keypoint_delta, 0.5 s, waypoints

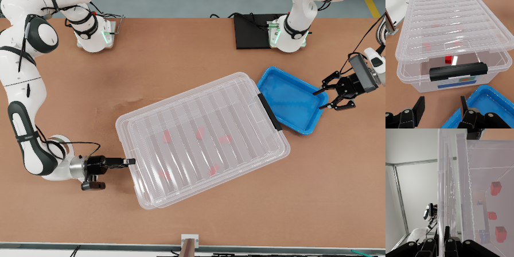R -243 864 171, 99 -10 8, 9 99 6, 10. L 451 768 377, -71 69 -15, -22 -1 98, 55. Camera 1058, -1 94 33, 100 2 0

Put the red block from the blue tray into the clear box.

R504515492501518504498500501 L504497496504505505505504496
